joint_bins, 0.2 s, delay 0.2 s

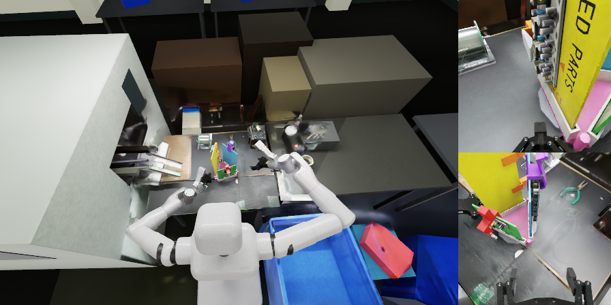R joints 91 74 -86 -109 82 51 15, 472 -211 267, 47 48 -74, 70 -71 -1, 69. L joints -38 47 70 -98 -62 9 19, 524 87 52, 78 -45 -44, -50 -87 0, 0. Camera -110 -30 1330, 53 -2 -85, -6 -100 -2

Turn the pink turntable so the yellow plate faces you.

128 128 128 128 129 128 128 253 128 128 128 128 128 128 128 0
